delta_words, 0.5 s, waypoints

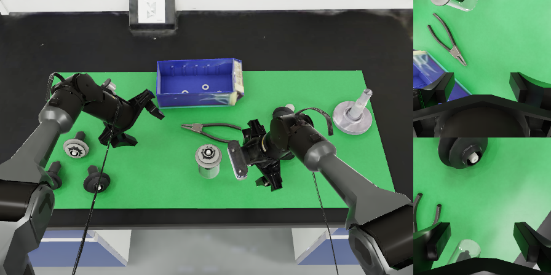R 106 778 374, -20 97 16, 28 21 -94, 81. L -158 743 454, 46 87 16, -72 47 -50, 81. Camera 849, -1 87 50, 100 1 0

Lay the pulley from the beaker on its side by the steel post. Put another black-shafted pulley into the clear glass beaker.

R left 54 up 36 away 1 tipnear 9 cw 17 tipleft 21 open 1 L left 86 down 2 away 40 tipaway 15 cw 21 tipleft 19 open 1
